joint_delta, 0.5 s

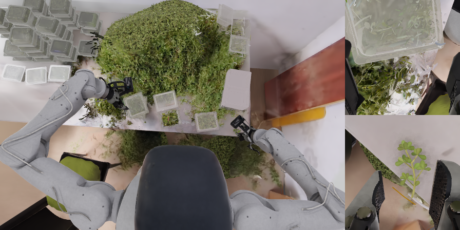R joints 28 -3 -56 -110 -25 -14 34, 318 -362 55, 24 25 -94, 71 -70 -1, 41. L joints -14 -27 21 -89 1 -49 -50, 415 273 203, -2 -44 -90, -94 -30 17, 74. Camera 181 9 1135, 19 2 -98, 7 -100 -1

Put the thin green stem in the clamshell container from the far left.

R486487491518497502474501 L500500500500500500500501
